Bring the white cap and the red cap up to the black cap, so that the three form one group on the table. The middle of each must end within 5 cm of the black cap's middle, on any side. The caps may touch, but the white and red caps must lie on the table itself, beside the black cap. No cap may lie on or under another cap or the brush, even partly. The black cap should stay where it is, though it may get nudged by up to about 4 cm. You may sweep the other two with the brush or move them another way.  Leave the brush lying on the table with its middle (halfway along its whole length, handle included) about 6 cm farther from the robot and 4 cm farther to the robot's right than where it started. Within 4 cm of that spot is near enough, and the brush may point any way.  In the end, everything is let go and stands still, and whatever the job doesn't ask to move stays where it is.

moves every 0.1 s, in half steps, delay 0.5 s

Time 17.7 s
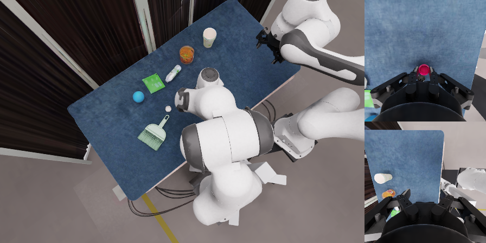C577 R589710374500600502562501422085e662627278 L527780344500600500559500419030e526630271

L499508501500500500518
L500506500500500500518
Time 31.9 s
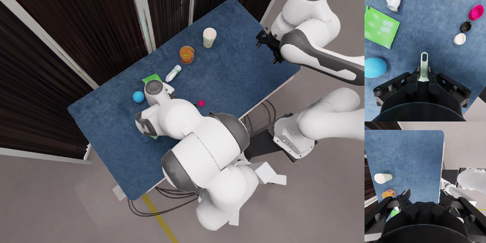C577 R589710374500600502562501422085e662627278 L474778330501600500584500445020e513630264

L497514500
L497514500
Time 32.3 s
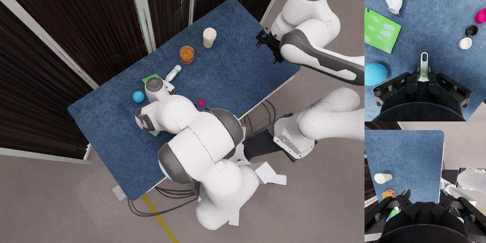C577 R589710374500600502562501422085e662627278 L474781334501600500584499445020e511633267

L497500500500500500518
L499500499500502500518
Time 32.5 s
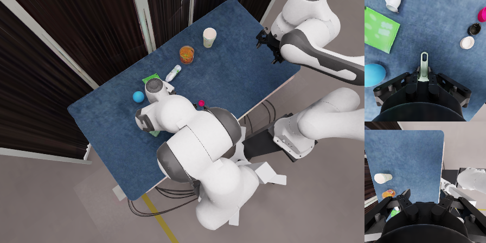C577 R589710374500600502562501422085e662627278 L474783334501600500584499445020e510634268

L499500499500502500510
hold
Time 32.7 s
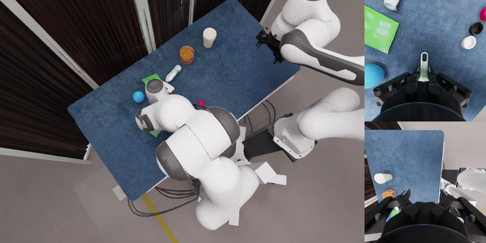C577 R589710374500600502562501422085e662627278 L474784333501600500584499445020e510634269

L500500500
L500500500
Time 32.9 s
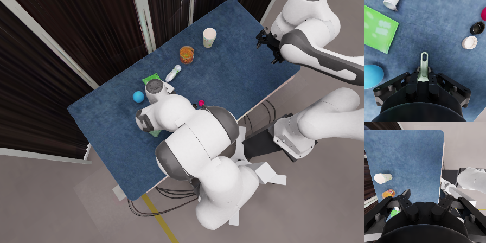C577 R589710374500600502562501422085e662627278 L474784334501600500584500445024e509635269

L500478500
L499456499
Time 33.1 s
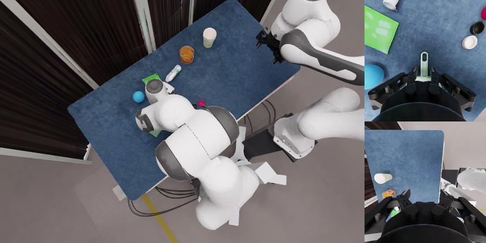C577 R589710374500600502562501422085e662627278 L474784334501600500583500445037e509635269

L500426497499500501540
L501414496499500501540
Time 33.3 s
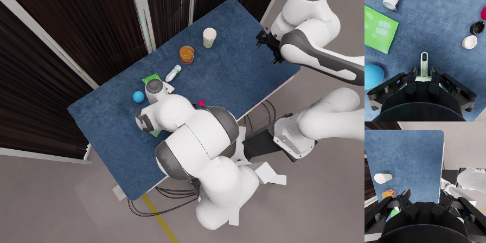C577 R589710374500600502562501422085e662627278 L474784334501600500583500445038e509634269

L503410497500500500540
L501412496500500497535
L501426496499500499527
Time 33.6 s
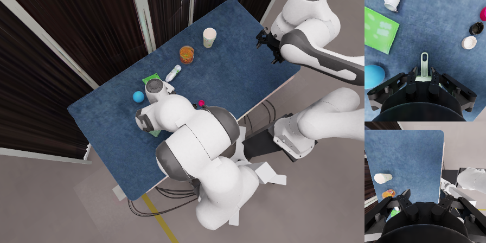C577 R589710374500600502562501422085e662627278 L473782334501600500583500445038e510633268

L503438497499500499518
L503470500500500500510
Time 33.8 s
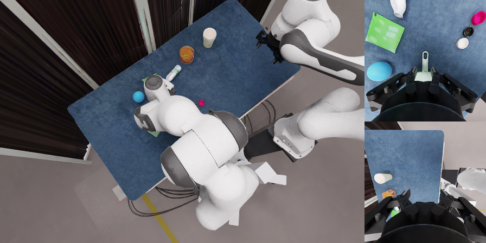C577 R589710374500600502562501422085e662627278 L473774334500600500583500445046e514630263

L500492497
L500506497
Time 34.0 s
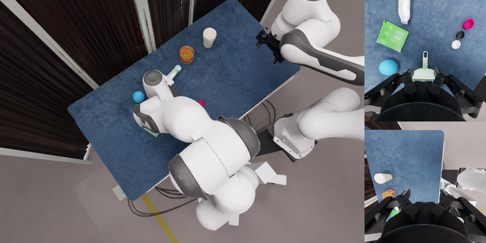C577 R589710374500600502562501422085e662627278 L473764334500600500583500445062e519626258

hold
hold
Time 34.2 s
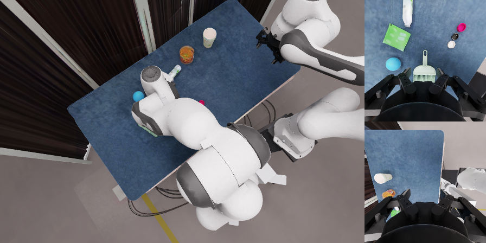C577 R589710374500600502562501422085e662627278 L473757334500600500583500445079e523624254

hold
hold
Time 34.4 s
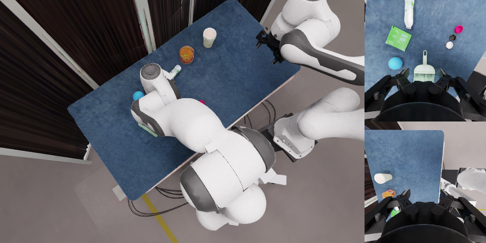C577 R589710374500600502562501422085e662627278 L473754334500600500583500445085e525623253

hold
hold
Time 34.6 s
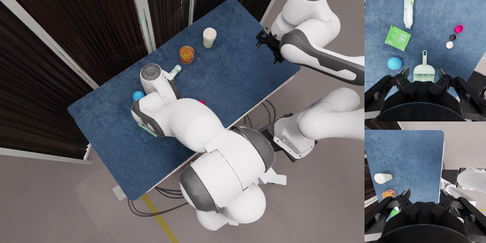C577 R589710374500600502562501422085e662627278 L474755334500600500583500445085e524623253

hold
hold
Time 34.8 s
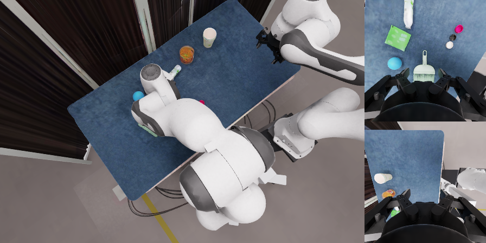C577 R589710374500600502562501422085e662627278 L474755334500600500583500445085e524623253

hold
hold
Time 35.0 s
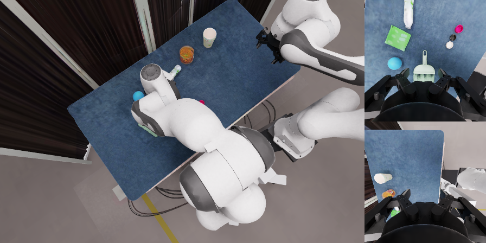C577 R589710374500600502562501422085e662627278 L474755334500600500583500445085e524623253

hold
hold
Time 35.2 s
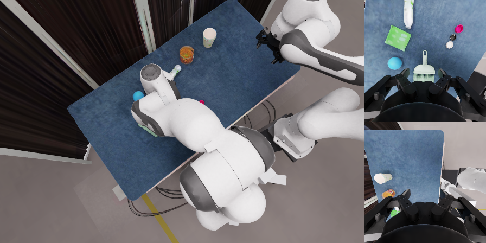C577 R589710374500600502562501422085e662627278 L473755334500600500583500445085e524623253

hold
hold
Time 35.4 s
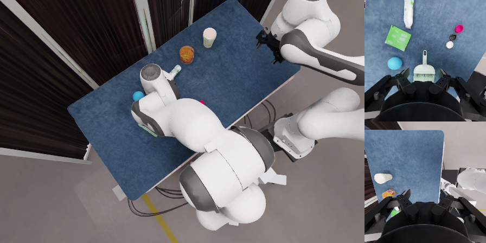C577 R589710374500600502562501422085e662627278 L473755334500600500583500445085e524623253

done
